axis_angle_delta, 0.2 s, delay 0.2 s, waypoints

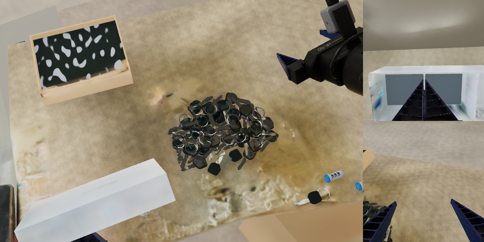R 538 -313 125, 78 23 -58, 27 -96 -1, 103. L 310 166 168, 70 6 72, 10 -99 -1, 2. Camera 158 36 854, 36 -10 -93, -27 -96 0

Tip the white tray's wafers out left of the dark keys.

left position: -0.2 0.0 0.1; rotation: -0.16 -0.97 0.20 0.3; gripper: 0.0
